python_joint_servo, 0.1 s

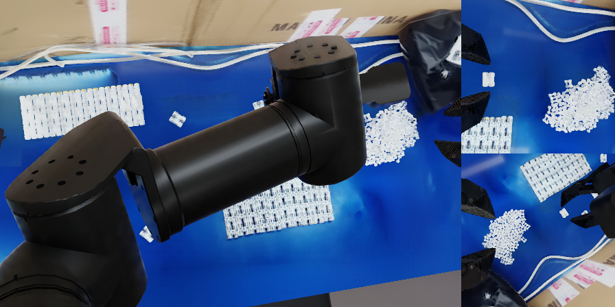R joints 28 -57 3 -134 -4 56 42, 266 -285 141, 18 29 -94, 86 -51 0, 44. L joints -38 5 -80 -82 4 67 -31, 315 -104 26, 2 -26 -97, -100 -7 -1, 39. Camera 184 179 851, 11 -20 -97, -14 -97 19
right.servo_j([0.492, -0.987, 0.050, -2.343, -0.071, 0.978, 0.726])
right.gripper.move(0.044)
left.servo_j([-0.670, 0.093, -1.396, -1.433, 0.063, 1.170, -0.539])
left.gripper.move(0.039)

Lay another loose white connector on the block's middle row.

right.gripper.move(0.045)
left.servo_j([-0.661, 0.080, -1.396, -1.403, 0.061, 1.155, -0.531])
left.gripper.move(0.040)
